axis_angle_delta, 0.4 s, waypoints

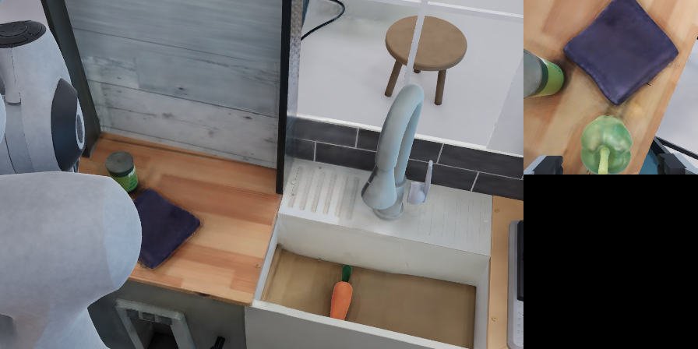R 254 107 217, -3 -1 -100, -90 -42 3, 66. Camera -229 -294 949, 62 16 -77, 25 -97 0

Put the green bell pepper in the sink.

position: 0.3 0.1 -4.0; rotation: -0.09 -0.15 -0.99 1.7; gripper: 6.8
